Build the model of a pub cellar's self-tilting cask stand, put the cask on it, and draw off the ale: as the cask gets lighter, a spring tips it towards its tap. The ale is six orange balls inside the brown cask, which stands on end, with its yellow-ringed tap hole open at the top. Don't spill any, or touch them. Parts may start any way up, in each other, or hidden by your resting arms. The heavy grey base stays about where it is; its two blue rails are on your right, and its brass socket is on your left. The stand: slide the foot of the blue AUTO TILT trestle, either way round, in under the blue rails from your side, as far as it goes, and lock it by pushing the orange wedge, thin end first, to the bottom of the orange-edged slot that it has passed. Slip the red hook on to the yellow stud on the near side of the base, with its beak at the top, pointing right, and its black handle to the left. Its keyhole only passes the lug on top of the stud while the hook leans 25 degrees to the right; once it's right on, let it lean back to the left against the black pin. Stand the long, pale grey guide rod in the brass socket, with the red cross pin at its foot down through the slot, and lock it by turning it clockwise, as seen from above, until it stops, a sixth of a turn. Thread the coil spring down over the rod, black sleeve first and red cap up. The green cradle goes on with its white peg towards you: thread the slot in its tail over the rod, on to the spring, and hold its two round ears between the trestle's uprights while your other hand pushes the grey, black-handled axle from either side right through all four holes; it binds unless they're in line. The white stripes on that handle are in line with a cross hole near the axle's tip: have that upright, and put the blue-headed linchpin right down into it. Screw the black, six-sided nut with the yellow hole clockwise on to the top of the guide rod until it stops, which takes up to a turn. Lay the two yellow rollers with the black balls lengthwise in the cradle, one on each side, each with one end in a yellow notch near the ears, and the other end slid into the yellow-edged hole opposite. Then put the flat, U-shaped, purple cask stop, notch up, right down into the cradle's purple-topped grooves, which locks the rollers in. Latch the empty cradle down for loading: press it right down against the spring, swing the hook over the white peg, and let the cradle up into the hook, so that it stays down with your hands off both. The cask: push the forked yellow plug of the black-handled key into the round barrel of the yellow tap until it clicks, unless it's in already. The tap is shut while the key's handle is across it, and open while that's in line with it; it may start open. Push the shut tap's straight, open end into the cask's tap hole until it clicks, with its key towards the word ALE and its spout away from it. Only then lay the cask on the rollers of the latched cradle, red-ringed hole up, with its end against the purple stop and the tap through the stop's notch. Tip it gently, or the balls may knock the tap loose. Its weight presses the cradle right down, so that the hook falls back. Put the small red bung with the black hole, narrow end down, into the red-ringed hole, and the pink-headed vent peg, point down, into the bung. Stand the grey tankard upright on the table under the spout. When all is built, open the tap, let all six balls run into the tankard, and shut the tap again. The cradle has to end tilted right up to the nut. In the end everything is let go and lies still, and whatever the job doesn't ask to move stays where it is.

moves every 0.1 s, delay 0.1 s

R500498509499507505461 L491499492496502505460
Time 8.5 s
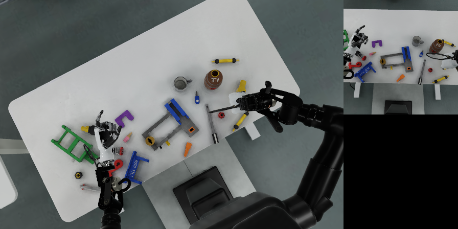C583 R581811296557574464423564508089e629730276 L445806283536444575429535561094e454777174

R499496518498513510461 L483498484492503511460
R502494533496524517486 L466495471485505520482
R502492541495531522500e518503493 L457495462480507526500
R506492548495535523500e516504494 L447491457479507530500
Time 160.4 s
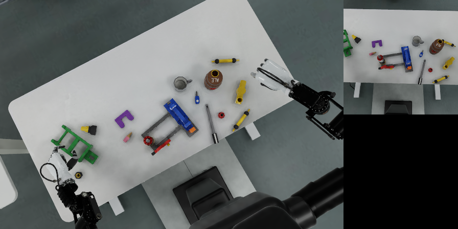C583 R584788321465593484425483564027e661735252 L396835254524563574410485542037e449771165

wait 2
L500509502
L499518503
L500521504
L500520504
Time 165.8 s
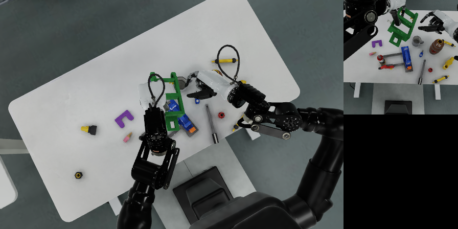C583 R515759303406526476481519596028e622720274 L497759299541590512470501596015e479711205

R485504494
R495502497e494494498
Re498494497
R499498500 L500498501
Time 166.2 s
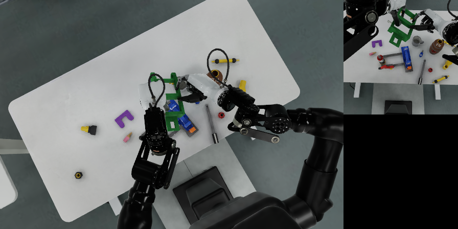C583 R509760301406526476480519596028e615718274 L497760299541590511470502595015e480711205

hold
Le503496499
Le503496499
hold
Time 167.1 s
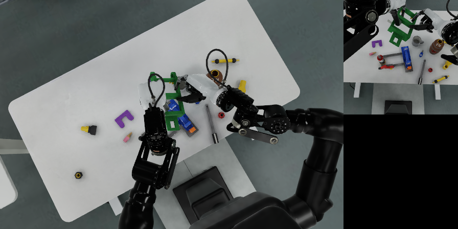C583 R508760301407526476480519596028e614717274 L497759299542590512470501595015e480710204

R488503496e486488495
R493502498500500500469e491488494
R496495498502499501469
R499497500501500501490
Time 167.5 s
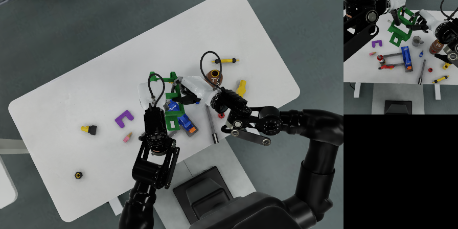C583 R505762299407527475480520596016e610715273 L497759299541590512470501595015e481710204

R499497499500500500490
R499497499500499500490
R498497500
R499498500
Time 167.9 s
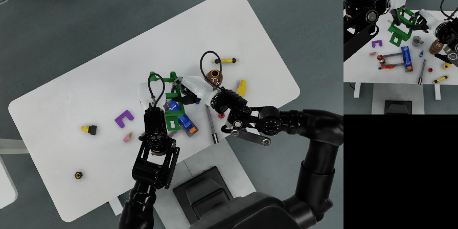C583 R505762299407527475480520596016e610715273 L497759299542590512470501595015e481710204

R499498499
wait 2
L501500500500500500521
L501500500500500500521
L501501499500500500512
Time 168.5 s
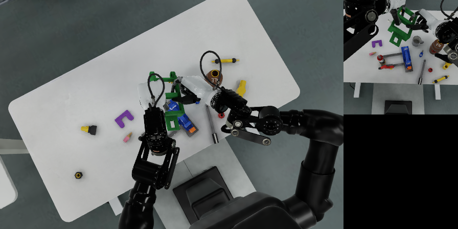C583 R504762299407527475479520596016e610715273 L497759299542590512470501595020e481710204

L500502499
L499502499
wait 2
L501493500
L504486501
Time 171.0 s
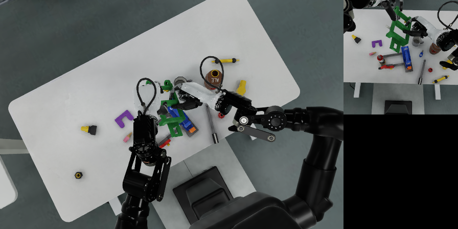C583 R504767293408499462463523590016e617726277 L495748294557579522465500594027e475705194

R515547479481491522490 L473534465511488464500e446526445
R510535485486494516490 L481537468510488463500
R506527489490496510490 L486538472510488463500
R502513494495498505490 L495538476511488463500
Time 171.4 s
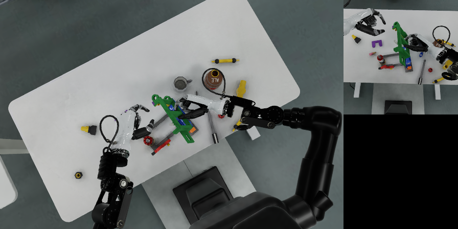C583 R509782285418464455445528578016e623745279 L486761282583535544451506587028e454716174

R500506497 L501538479511488463500
R499499498 L514540485510488463500
R499499498 L523540491510488463500
R499499499 L536530501507493473500
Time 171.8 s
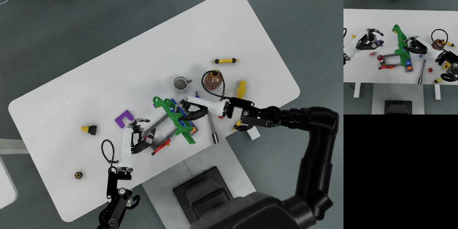C583 R510784285419461456443529577016e623748279 L487774276576479561442518579028e446735171

R499499499 L540519511503496482500
L533501514502499491500e507536516
L521496513e505524506
L507496507
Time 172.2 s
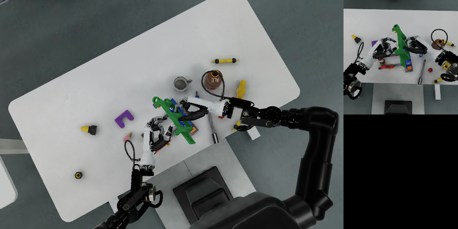C583 R509784284420461456443529577016e623748279 L501780280566460563442527577028e448752181

L503499502
hold
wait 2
L504497505
L508494510
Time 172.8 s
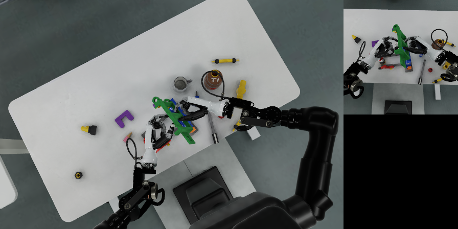C583 R509784284420461455443529577016e623748279 L502779281566460563442527577028e449754182

L510492510
L510493509e504508506
L506496505500500499469e502508502
L501500501500500498469
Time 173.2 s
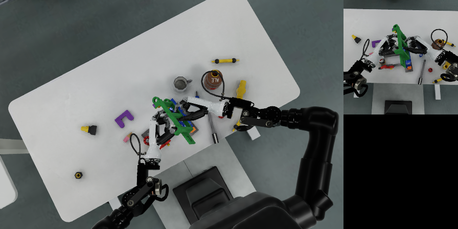C583 R509784284420461455443529577016e623748279 L506776285566459563442527577021e450755185

L500501500500500499489
L500501500500500500489
L500501500500500500489
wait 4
R500500500500500500522
R500500500500500500522
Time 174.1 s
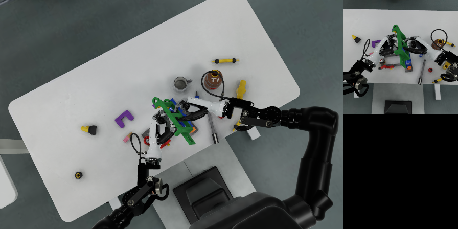C583 R509784284420461455443529577016e623748279 L506776285566459563443527577015e450756185

R500500500500500500511
hold
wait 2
R503494503
R506489508
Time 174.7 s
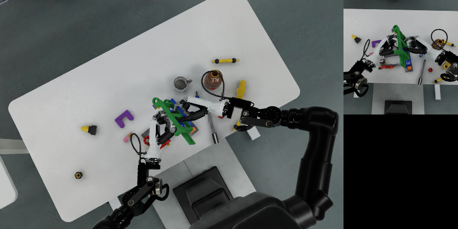C583 R509784284420460455443529577026e623748279 L506777285566459563443527577015e450756185

R511480517
R515474522
R514475521
R511480517
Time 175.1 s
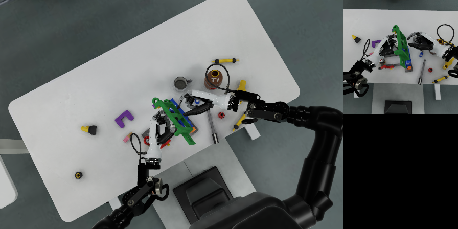C583 R514776290420460455442530576026e627744278 L506777285566459563443527577015e450756185

R506490510
R502496505
hold
hold
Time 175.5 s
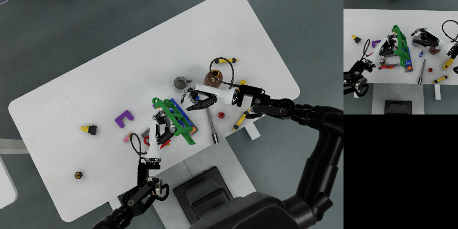C583 R516772293420460455443529577026e630741277 L506776285566459563443527577015e450756185

R511503505507499496500 L499504499501505507490
R522505509513498491500 L499509497501509514490
R540507518522497484500 L494516497502514524490
R553508522530495480500 L494520496504521532490
R559506527533495479500 L490521496505522535490
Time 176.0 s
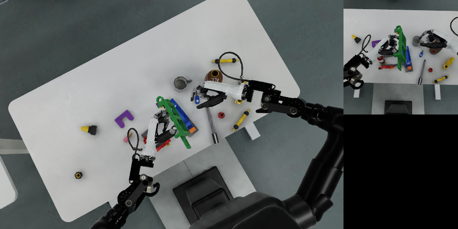C583 R528777297418488444442520579026e635735274 L507781284585477547454511588015e450749185

R559506527533495478500 L491521496505522536490
R559506527534495478500 L492522497505522536490
R559506525534495478500 L495521497505523535490e509484515
R559507524533495478500 L497520496505524535490
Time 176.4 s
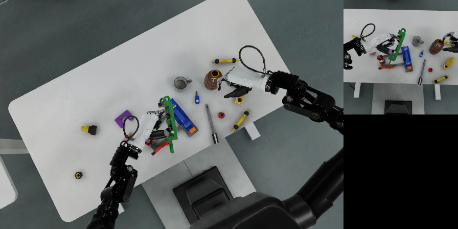C583 R553782308430545445438499578026e647728265 L504791281596525514488488599015e452739189

R558508523533495478500 L497519497505523535490
R553508521530495480500 L497520497505523535490
R548507518526495483500 L498520496505524535490
R535506512519497488500 L499520495504524535490
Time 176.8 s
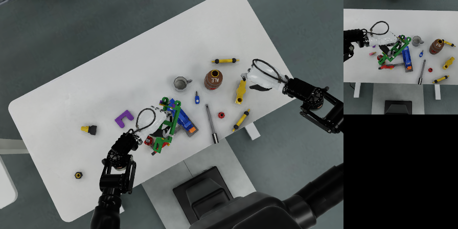C583 R576787318456585472428486568026e656727257 L503800279570570487530487594015e458732197

R523504507512499492500 L499520495504524535490
R511503503505499496500 L499520495504525534490e524486517
R503502500 L499521495504524535490e526487516
L501520496504520529490
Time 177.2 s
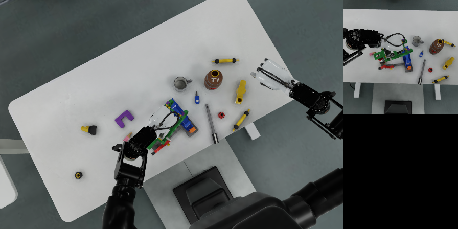C583 R584788321465592484425483564026e659727252 L501809277517595476564508577015e468725205

L502520495503518524490
L500521497501510513490
L502521498500503504490
L498514499
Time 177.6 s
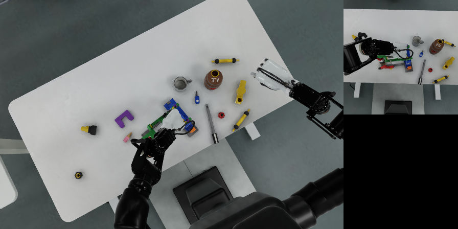C583 R584788321465592484425483564026e659727252 L502817276486597479574524563015e476723210

L500505499
hold
hold
L499504499
L498507499
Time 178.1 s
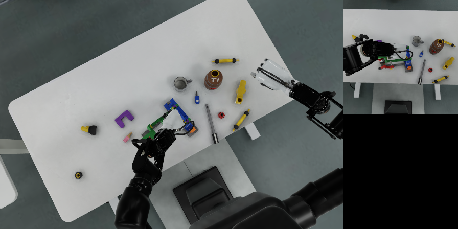C583 R584788321465592484425483564026e659727252 L502819276486597479573525563015e476725211

L499506498
L499506499
L499507499
L499506499
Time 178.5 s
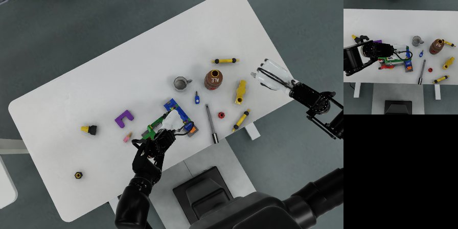C583 R584788321465592484425483564026e659727252 L501821275486597479573525563015e476726211

L498506499
L498507499500499499490
L499506499
L498503500
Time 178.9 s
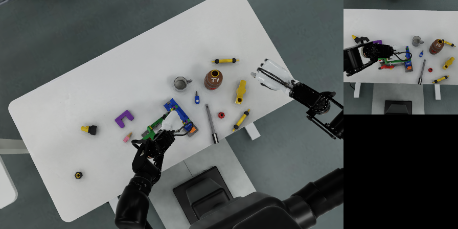C583 R584788321465592484425483564026e659727252 L501824275486597479573524564015e476727211

L498502501
L498502501e495506499
L498502501e495506499
L498501501
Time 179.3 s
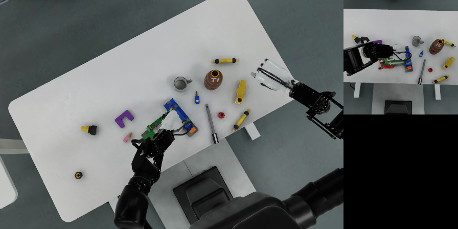C583 R584788321465592484425483564026e659727252 L501825275486597479573524564015e475729211

L498500501
hold
hold
hold
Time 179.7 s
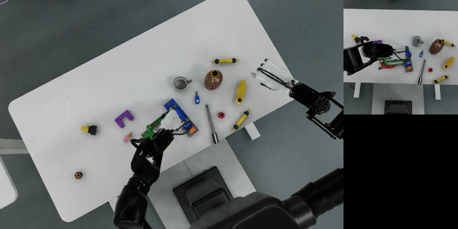C583 R584788321465592484425483564026e659727252 L500825276487597479573524564015e475729211

hold
L499504500501500501490
L499506500502501502490
L499505500
L499505499501500502490
L499507499502500503490
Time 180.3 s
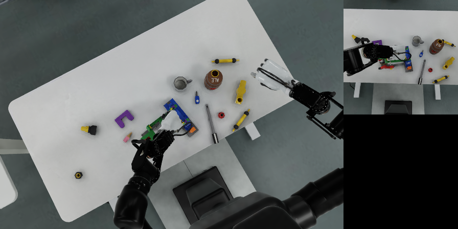C583 R584788321465592484425483564026e659727252 L500826276485597481573524564015e475730211

L499506499
L499506499
L500507500501501501490
L500505500
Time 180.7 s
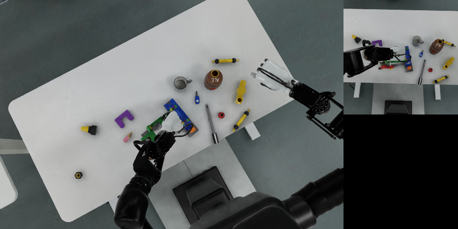C583 R584788321465592484425483564026e659727252 L500828276483597482573525564015e475731212

L500505499e495506499
L500506499e495507499
L500504499
hold
